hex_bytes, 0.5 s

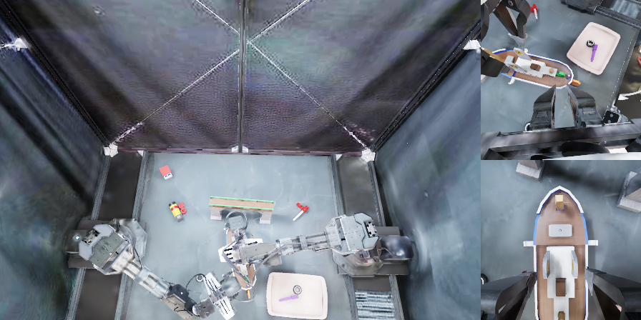R 14 1134 195, -7 97 25, 97 1 23, 54. L 0 1155 79, 61 70 38, 54 -1 -84, 21. Camera 1251, 1 90 44, 100 -1 0

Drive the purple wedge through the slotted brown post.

88B8BE6208B37D86E52DA91793B7C076E7E77E8A62
